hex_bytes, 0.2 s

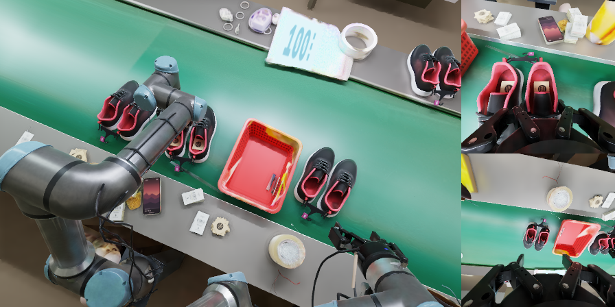R 318 669 9, 13 87 48, -97 0 25, 88. L -227 981 427, -6 94 -33, -99 0 16, 75. Camera 1025, 0 95 31, 100 0 0

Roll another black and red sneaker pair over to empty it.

8008008008008008000008008008008008008009B3
